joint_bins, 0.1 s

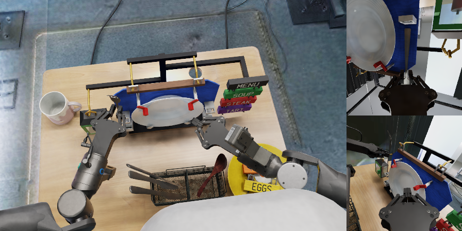R joints 8 66 -61 -126 24 -7 -17, 335 -44 224, 68 71 -17, 73 -63 26, 0. L joints -57 71 116 -127 131 27 -50, 396 150 226, 92 -36 -17, 37 93 1, 11. Camera 96 43 912, 36 -5 -93, -13 -99 0

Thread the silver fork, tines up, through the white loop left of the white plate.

128 128 128 128 128 128 128 0 129 127 128 130 129 129 128 0
